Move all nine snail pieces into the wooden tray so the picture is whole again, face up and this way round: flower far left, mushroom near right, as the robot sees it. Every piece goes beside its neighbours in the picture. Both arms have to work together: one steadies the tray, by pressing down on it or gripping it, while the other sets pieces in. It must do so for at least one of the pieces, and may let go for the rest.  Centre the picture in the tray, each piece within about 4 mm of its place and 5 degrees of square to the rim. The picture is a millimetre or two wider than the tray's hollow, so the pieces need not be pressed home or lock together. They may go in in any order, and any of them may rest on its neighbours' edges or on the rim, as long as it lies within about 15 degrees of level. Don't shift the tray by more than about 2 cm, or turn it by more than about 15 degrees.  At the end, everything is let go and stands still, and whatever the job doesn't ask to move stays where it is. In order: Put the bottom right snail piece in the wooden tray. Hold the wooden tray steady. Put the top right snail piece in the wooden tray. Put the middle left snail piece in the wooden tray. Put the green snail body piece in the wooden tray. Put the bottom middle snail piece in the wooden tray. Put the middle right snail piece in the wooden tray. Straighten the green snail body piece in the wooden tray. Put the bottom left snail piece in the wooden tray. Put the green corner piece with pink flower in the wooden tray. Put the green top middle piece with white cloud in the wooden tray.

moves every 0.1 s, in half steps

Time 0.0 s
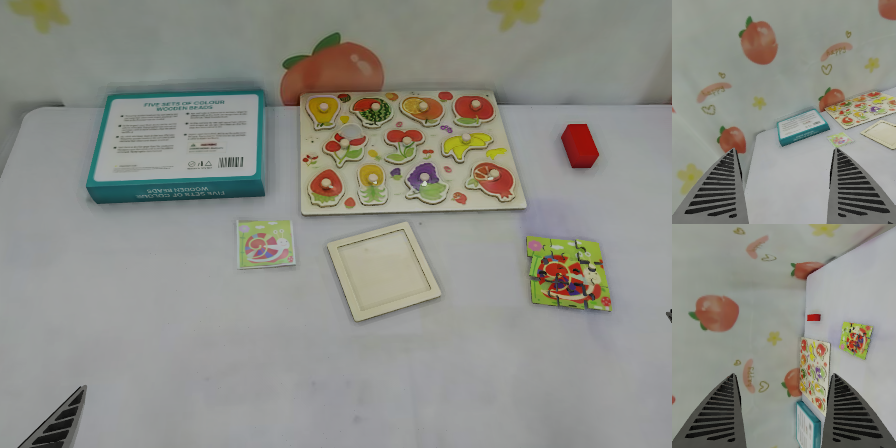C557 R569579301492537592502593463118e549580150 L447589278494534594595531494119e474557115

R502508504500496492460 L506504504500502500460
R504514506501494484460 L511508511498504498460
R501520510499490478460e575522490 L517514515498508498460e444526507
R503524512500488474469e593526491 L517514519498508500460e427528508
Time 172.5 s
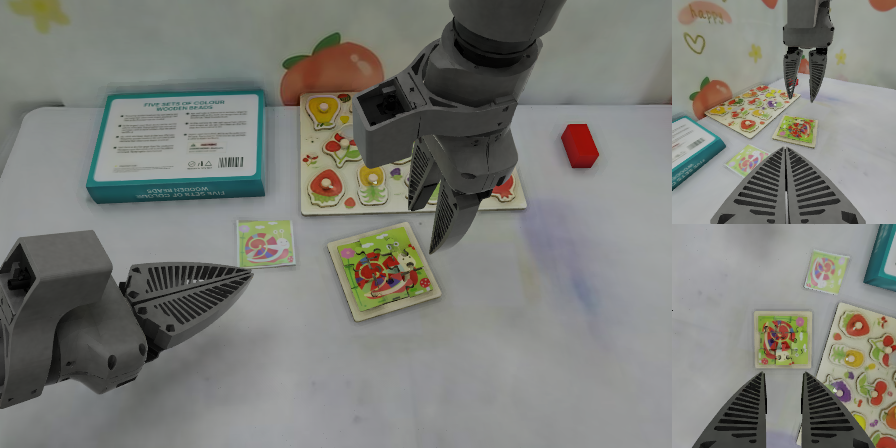C557 R531626332499600501468499595048e583510271 L485621312571548551558500419000e411578185

hold
hold
hold
hold
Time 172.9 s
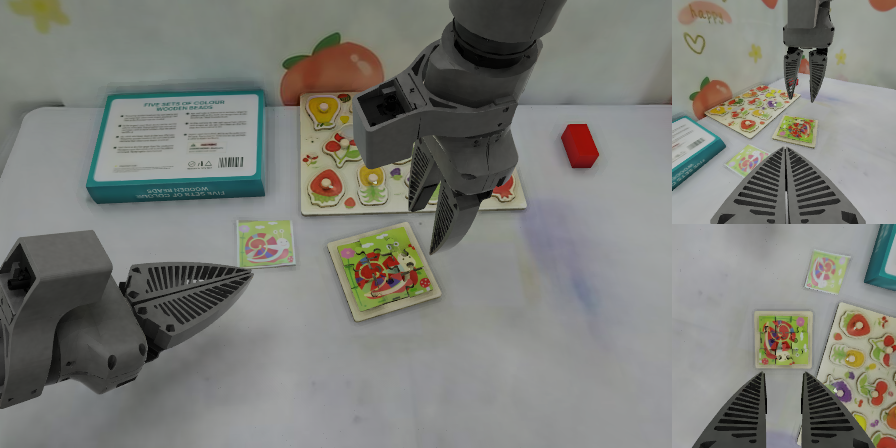C557 R531626332499600500469499595048e583510271 L485621312571548551558500419000e411578185

hold
hold
hold
hold
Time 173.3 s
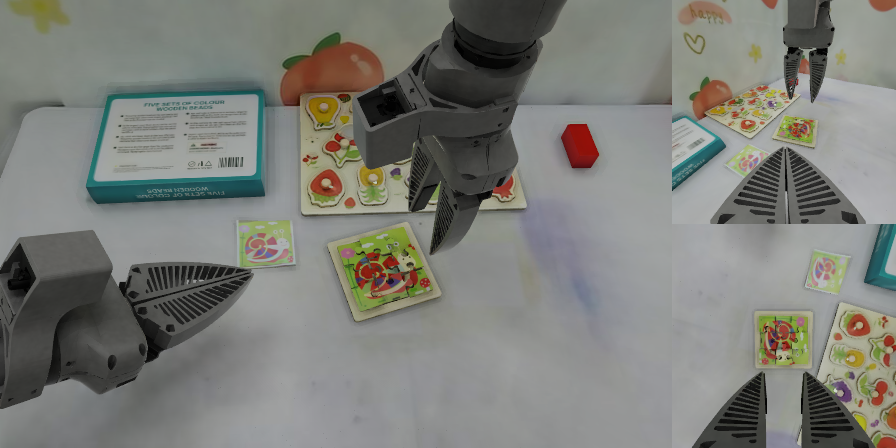C557 R531626332499600500469499595048e583510271 L485621312571548551558500419000e411578185

hold
hold
hold
hold
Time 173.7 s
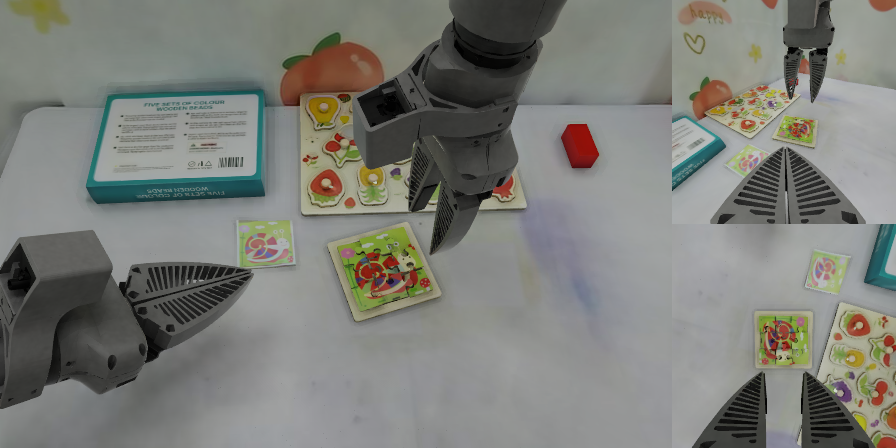C557 R531626332499600500469499595048e583510271 L485621312571548551558500419000e411578185

done
